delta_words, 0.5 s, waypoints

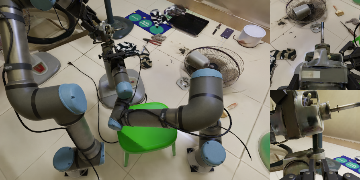R -138 596 668, -24 -1 97, 97 0 24, 15. L -193 490 702, 62 79 3, 6 0 -100, 75. Camera 1056, -2 84 54, 100 2 0

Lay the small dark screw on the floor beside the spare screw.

R away 3 tipaway 0 close 1 L near 1 tipaway 0 close 40
